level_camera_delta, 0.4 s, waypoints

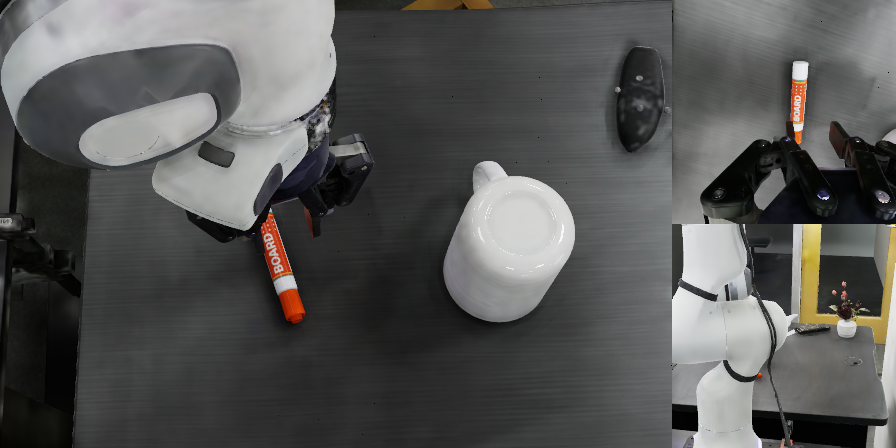R -37 688 251, 1 99 -10, 95 2 32, 42. Camera 760, 1 94 35, 100 -1 0

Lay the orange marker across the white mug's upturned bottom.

R489558499511500501499
